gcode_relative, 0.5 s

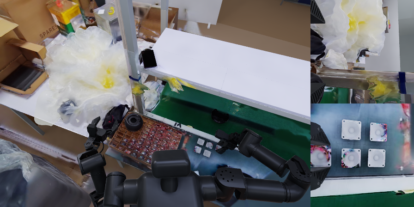R 318 -390 42, 14 23 -96, 90 -44 3, 44. L 485 337 250, 93 -26 -26, -28 -96 -3, 108. Camera -156 47 1299, 57 -1 -82, -5 -100 -2

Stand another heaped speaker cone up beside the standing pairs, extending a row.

T1 G91 G1 X2.6 Y0.5 Z-8.2 A0.6 B0.2 C-0.5 S58.9
